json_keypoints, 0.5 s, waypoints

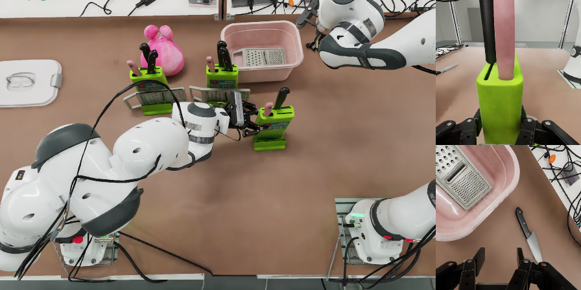R 655 -370 203, 32 -20 -92, 68 -63 37, 50. L 353 -140 136, 8 -94 -34, -100 -8 -2, 49. Camera -45 29 1035, 32 1 -95, -1 -100 -1
{"right": {"points": [615.8, -346.4, 313.9, 630.8, -348.4, 189.8, 678.5, -392.4, 216.0]}, "left": {"points": [343.4, -27.8, 176.6, 318.4, -142.8, 135.1, 386.8, -137.6, 136.2]}}

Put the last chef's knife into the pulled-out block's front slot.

{"right": {"points": [695.1, -387.5, 269.6, 694.3, -396.5, 145.0, 748.5, -434.2, 166.8]}, "left": {"points": [341.2, -29.2, 175.7, 335.0, -142.7, 134.7, 363.9, -140.6, 134.8]}}
